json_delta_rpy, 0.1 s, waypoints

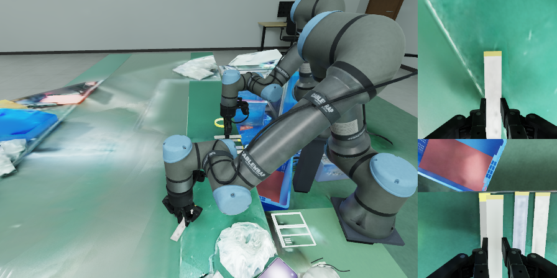R 496 -116 48, 0 0 -100, -21 98 0, 23. L 597 378 14, 0 0 -100, -97 26 0, 23. Camera 443 797 642, 13 -82 -56, -99 -15 -1

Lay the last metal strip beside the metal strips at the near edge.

{"right": {"position": {"x": -7.2, "y": 17.7, "z": -13.1}, "rotation": {"roll": -0.1, "pitch": 0.2, "yaw": -0.5}, "grip": 0.16}, "left": {"position": {"x": -0.2, "y": -0.1, "z": -0.3}, "rotation": {"roll": 0.0, "pitch": 0.1, "yaw": -0.2}, "grip": 0.16}}
